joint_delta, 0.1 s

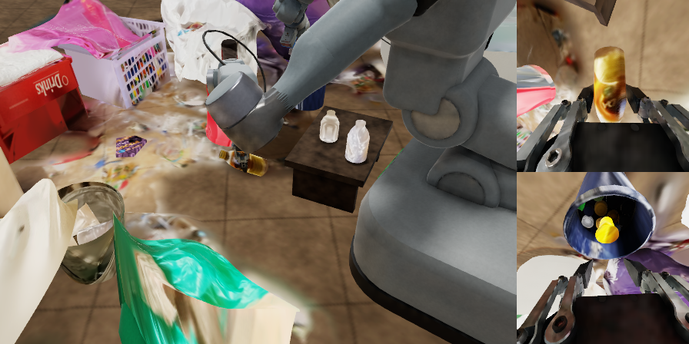R joints 26 86 -161 53 67 -21 -36, 562 -492 193, 5 -66 -75, 100 9 0, 58. L joints 25 -45 40 -92 37 -10 61, 403 134 128, 6 -23 -97, -54 81 -23, 51. Camera -255 994 928, 46 -65 -61, -81 -58 0

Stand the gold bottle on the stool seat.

R500500500500500500500501 L497542540358640516495460
